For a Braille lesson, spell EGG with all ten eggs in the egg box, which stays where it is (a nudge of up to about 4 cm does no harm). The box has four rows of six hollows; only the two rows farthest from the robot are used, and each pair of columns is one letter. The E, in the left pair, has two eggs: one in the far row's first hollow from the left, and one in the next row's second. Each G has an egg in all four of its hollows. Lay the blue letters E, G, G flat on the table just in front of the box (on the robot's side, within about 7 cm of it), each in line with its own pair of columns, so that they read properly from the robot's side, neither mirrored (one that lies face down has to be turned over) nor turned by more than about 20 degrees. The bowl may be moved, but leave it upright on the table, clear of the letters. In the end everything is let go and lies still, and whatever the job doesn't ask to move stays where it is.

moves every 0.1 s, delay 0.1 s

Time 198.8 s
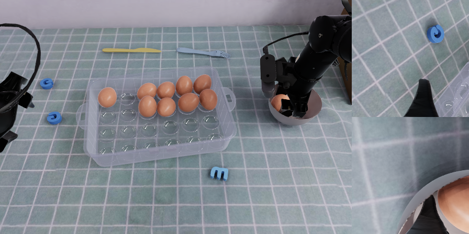C552 R559632357491598515513486598050 L426603328492582557547453575055

R500500500500500500490
R500500500500500500490
R500500500500500500495
R500500500500500500495
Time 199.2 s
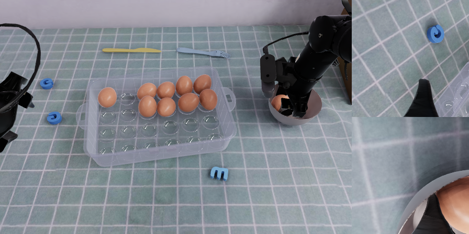C552 R559632357491598515513486598049 L426603328492582557547453575055

R501487499500500500495
R502475497500500500505
R498457495501501501500
R494442493503501502500
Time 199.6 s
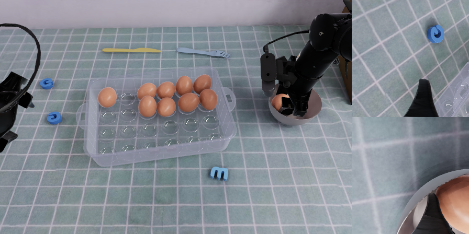C552 R558628356490598515513487598050 L426603328492582557547453575055

R469448494506501504500
R445461494506500507500
R426477494507500510500
R420486495507500512500
